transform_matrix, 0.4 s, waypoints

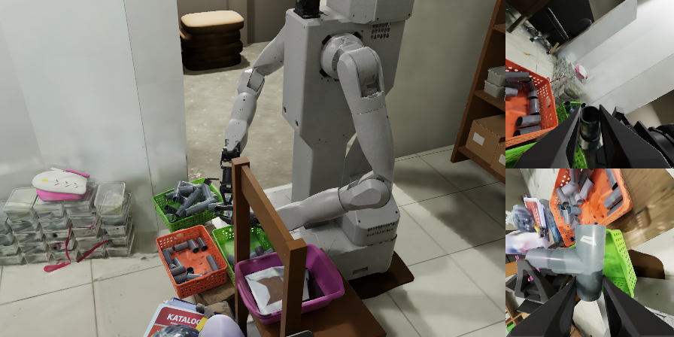R 405 3 204, 28 59 -75, -29 -70 -66, 38. L 462 71 240, 83 -54 14, -39 -39 83, 29. Base. Camera 791 1455 1411, -27 -78 -56, -95 32 0
right matrix: 0.915 -0.293 0.279 0.405 -0.404 -0.696 0.594 0.003 0.020 -0.656 -0.755 0.204; gripper: 0.038
left matrix: 0.396 -0.392 0.830 0.462 0.745 -0.391 -0.540 0.071 0.536 0.833 0.138 0.240; gripper: 0.029
base: 0.000 0.000 0.000

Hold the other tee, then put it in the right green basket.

right matrix: 0.914 -0.295 0.280 0.405 -0.406 -0.694 0.594 0.003 0.019 -0.656 -0.754 0.202; gripper: 0.000
left matrix: 0.399 -0.386 0.832 0.453 0.742 -0.398 -0.540 0.055 0.539 0.832 0.128 0.228; gripper: 0.000
